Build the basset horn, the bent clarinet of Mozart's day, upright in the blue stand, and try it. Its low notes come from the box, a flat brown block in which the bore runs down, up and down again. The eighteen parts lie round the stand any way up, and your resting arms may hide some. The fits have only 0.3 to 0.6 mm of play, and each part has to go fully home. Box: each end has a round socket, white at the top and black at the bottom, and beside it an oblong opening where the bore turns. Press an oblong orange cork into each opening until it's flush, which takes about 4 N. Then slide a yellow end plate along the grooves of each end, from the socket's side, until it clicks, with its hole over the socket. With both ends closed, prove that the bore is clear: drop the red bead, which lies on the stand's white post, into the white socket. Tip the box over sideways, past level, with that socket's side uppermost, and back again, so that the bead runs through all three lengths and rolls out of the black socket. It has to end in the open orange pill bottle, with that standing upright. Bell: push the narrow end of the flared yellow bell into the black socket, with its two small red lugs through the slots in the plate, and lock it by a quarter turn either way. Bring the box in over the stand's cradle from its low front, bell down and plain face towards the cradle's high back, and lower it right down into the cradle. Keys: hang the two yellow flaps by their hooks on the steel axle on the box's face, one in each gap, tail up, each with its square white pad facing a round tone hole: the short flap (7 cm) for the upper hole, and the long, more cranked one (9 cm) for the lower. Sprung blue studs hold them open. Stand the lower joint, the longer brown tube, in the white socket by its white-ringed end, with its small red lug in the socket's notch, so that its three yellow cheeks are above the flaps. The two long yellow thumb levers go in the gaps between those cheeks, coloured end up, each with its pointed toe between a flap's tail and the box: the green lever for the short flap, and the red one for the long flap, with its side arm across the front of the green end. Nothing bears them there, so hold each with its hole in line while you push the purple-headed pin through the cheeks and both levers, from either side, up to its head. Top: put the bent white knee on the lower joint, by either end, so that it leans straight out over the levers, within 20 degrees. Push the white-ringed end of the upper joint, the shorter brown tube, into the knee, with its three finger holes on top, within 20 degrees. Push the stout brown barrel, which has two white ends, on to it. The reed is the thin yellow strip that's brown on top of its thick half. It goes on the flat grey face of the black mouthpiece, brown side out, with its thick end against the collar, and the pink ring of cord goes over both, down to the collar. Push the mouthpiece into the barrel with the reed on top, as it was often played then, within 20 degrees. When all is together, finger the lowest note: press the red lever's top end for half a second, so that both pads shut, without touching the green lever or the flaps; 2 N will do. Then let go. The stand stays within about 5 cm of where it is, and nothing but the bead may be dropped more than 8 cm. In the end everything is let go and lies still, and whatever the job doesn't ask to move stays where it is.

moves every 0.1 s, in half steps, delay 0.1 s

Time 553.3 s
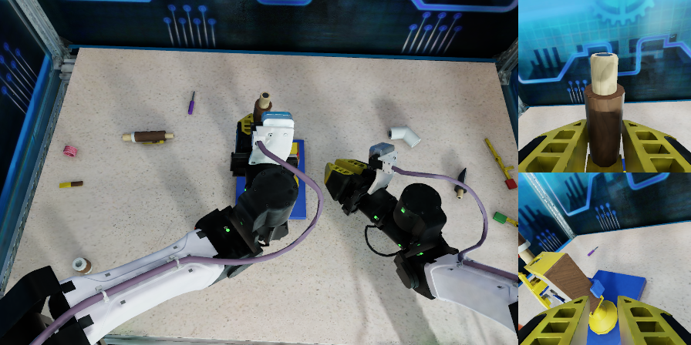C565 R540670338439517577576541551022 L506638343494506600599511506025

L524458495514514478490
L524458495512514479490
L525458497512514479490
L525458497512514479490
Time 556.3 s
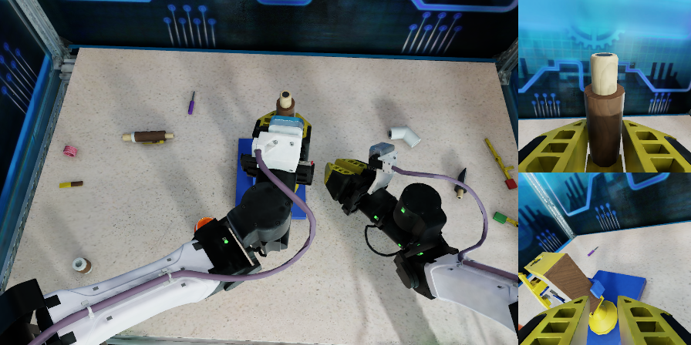C565 R540669338439517577576541551022 L516628338514496599599494485025

L458542533493472517490
L458544533493472517490
L458544533493472517490
L458544533493472517490
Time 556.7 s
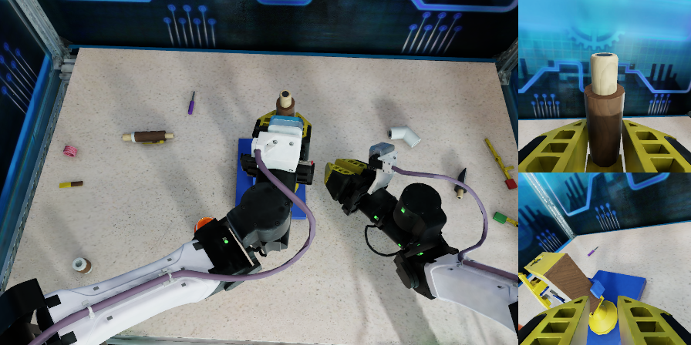C565 R540669338439517577576541551022 L516628338514495599599493485025

L460540528493474517490
L459524522495476513490
L462510514497480508490
L475506508496486506490
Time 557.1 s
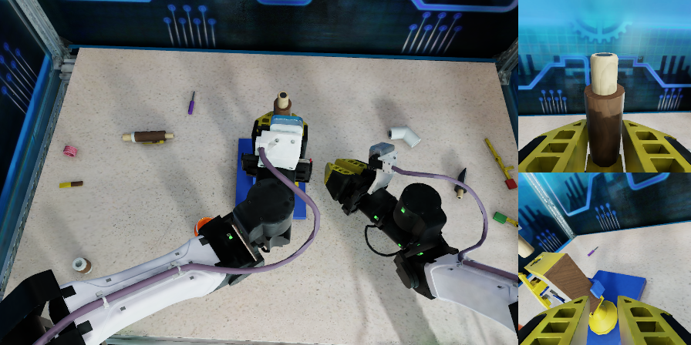C565 R540669338439517577576541551022 L514632341508498600600498492026

L487506502498492505490
L496506500
L500504500
L502504499
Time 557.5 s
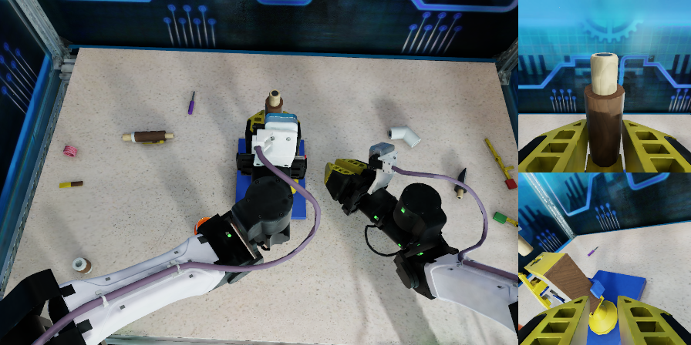C565 R540669338439517577576541551022 L511632341503498600600500497026

L503504501
L503504501
L504502500
L503502501
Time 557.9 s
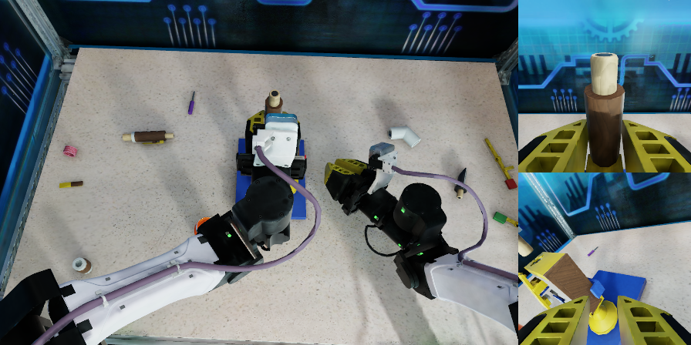C565 R540669338439517577576541551022 L511633341503499600600500497026

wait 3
L497506504
L492512506
L492510506
L495514504497500499490
L497514504
L498512501
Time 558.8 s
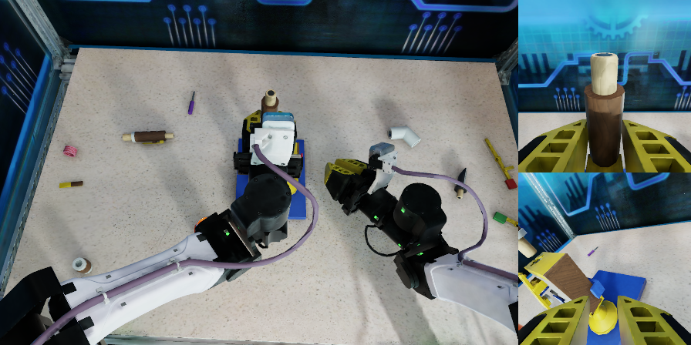C565 R540669338439517577576541551022 L509634342501499600600501499026

L498514501
L500514500
L502512499
L502510499
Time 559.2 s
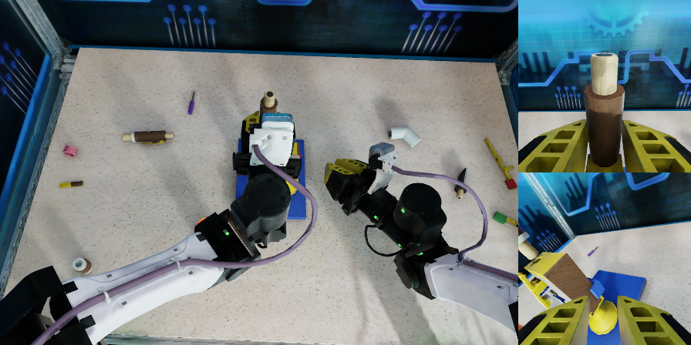C565 R540669338439517577576541551022 L509635343501500600600503499026

L502512499500504496490
L502514499502504495490
L504512498502504495490
L504510500502504495490
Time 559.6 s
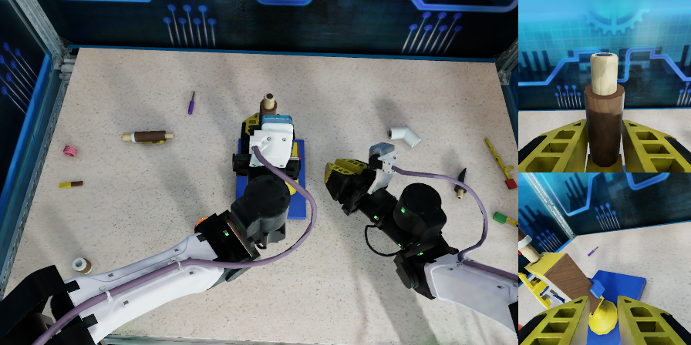C565 R540669338439517577576541551022 L509636343501500600600503499026

L504510500500504496490
L504510500
L504510498
L504510498
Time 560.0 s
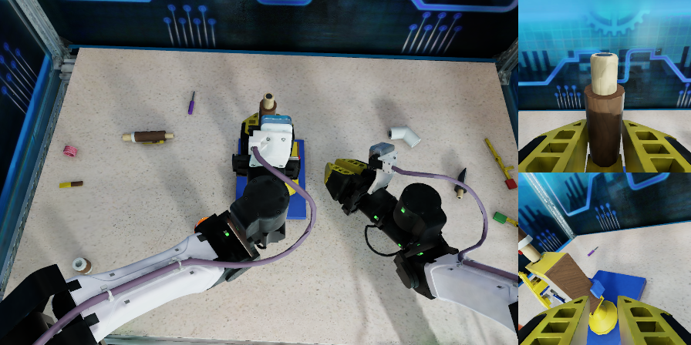C565 R540669338439517577576541551022 L509637343501500600600502499026

L505510497
L506510499
L506510499
L504510500
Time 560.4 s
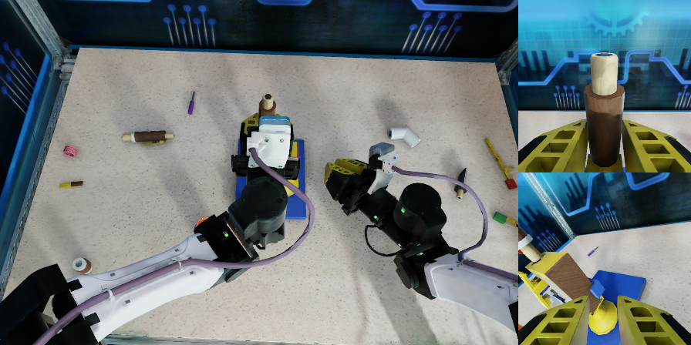C565 R540669338439517577576541551022 L509636343501499600600500499026

L504508500
L500504500
L497490499
L496486497
